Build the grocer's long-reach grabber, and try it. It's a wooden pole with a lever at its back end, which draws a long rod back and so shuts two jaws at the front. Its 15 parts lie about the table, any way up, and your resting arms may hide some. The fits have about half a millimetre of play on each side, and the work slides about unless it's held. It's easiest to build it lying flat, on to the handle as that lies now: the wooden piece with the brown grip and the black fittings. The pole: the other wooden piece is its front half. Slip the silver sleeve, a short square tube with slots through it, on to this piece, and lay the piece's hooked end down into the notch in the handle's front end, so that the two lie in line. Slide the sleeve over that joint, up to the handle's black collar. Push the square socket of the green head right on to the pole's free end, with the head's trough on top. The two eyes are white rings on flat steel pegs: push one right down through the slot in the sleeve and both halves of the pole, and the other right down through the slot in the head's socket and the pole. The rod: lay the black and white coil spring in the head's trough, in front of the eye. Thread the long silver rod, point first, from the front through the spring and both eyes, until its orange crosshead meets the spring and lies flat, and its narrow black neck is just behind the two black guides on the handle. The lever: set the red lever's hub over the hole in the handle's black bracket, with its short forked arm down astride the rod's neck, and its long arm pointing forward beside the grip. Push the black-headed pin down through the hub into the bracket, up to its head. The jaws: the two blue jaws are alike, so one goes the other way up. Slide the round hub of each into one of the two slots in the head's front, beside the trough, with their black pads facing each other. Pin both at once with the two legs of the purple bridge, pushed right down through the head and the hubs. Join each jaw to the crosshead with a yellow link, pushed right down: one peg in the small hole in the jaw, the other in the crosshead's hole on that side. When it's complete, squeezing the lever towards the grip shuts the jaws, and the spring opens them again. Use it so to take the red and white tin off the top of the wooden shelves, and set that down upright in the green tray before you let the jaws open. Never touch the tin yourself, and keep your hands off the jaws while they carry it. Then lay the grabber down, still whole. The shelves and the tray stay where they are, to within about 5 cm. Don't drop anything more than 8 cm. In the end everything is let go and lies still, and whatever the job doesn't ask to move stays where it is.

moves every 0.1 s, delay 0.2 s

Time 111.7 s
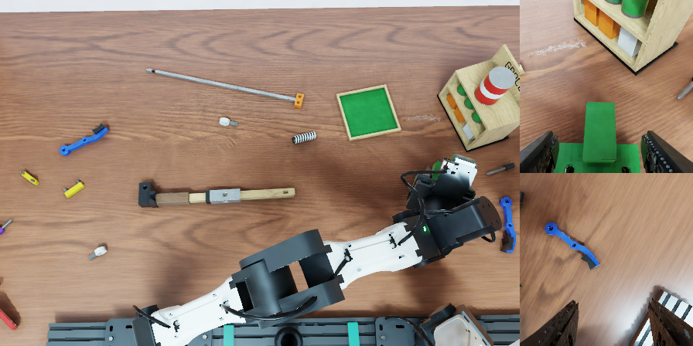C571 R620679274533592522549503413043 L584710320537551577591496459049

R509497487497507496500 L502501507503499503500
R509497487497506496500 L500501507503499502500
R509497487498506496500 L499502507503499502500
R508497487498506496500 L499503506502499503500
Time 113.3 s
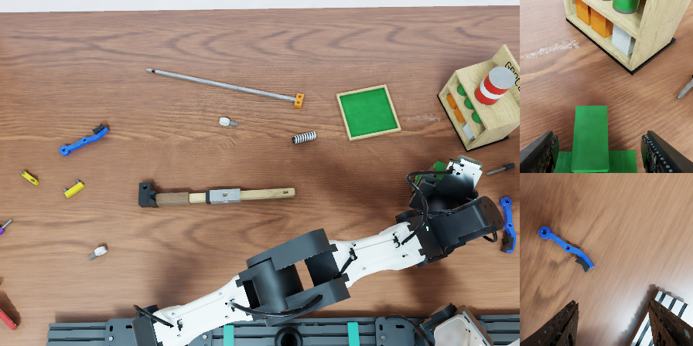C571 R622679272536591519545502411043 L586712321537551578591498458049

R502500496 L497499504
R501500497 L497499504
R501500498 L497499504
R501500498 L497499504
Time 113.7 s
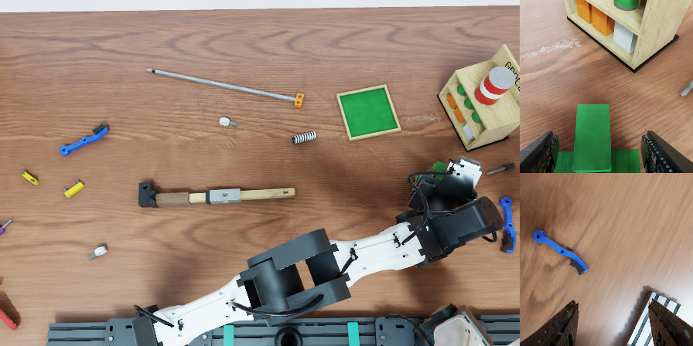C571 R622678271537591518544500410043 L586712321537551578590499457049

R500500498 L497500503
R500500498 L497500502
R500500498 L498501501
L498502500
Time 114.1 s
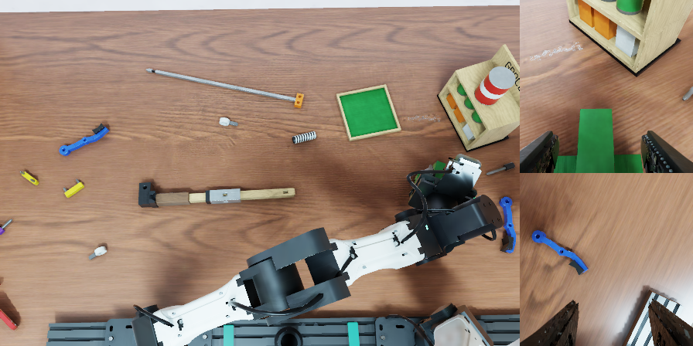C571 R622678271537591518544500410043 L586711322537550579591499458049

L498501500
L499505502
L500509505500499501500
L501513508
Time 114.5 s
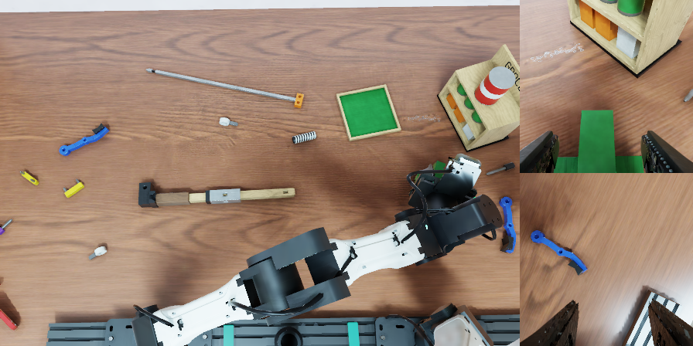C571 R622678271538591518544499410043 L586711322537549579591499458049

L503515509
L504511508501499500500
L506505507
L506500504
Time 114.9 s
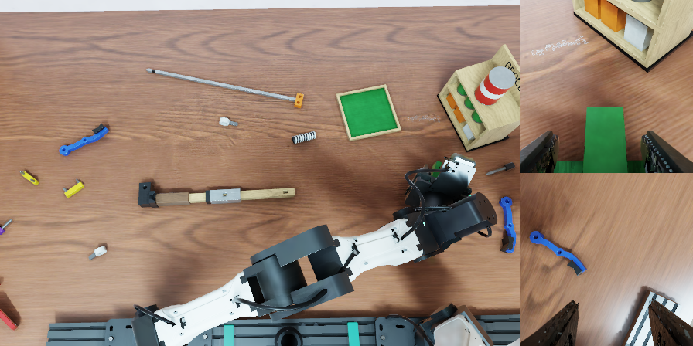C571 R622678271538591517543499410043 L585717324534551579591501459049

L506500505
L506501506
L505502506
L504503505
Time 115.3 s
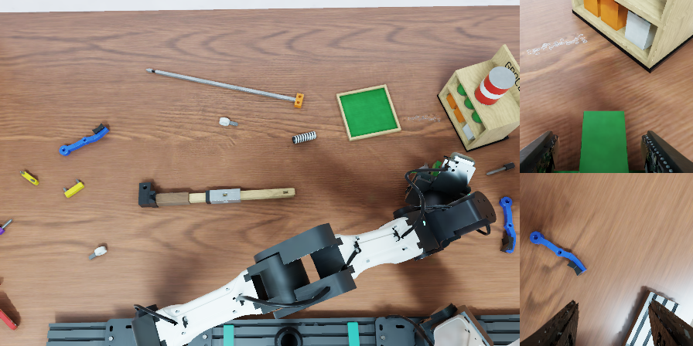C571 R622678271538591517543499410043 L586718326535550580591501460049

L504501504
L505499502
L505498501
L505497501
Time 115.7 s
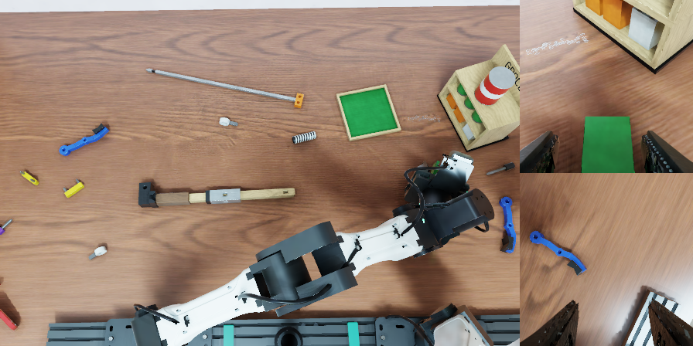C571 R622678271538591517543499410043 L586720327534550580592502460049

L505498501
L504498500
L504498500
L504498500
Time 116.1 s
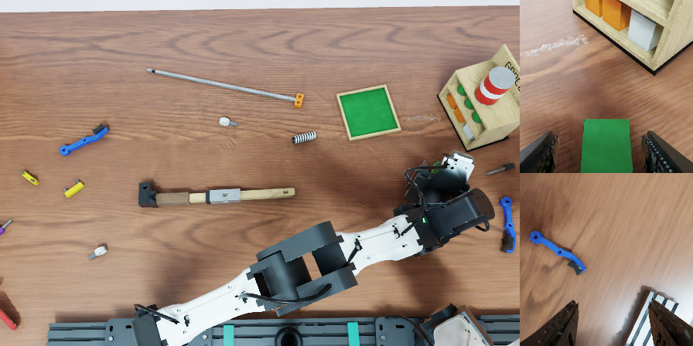C571 R622678271538591517543499410043 L586719327534550580592502460049

L504499500
L504498500
L504498500
L504499500
L504498500
L504498500
L504498500
L504498500
L504498500
L503499500
L502500500
hold
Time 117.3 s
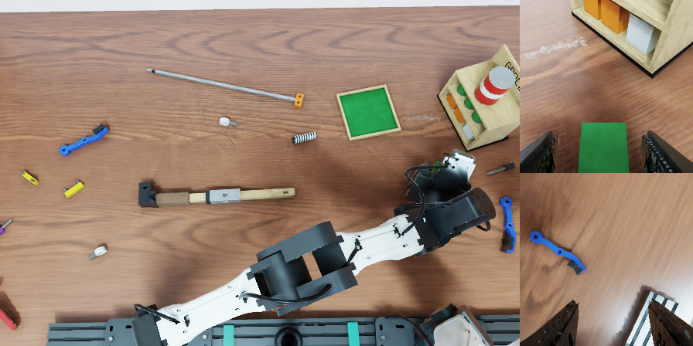C571 R622678271538591517543499410043 L587719327535549580592501460049

hold
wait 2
L501500499499500500460
L501500499499500500460
L500501499499500500472
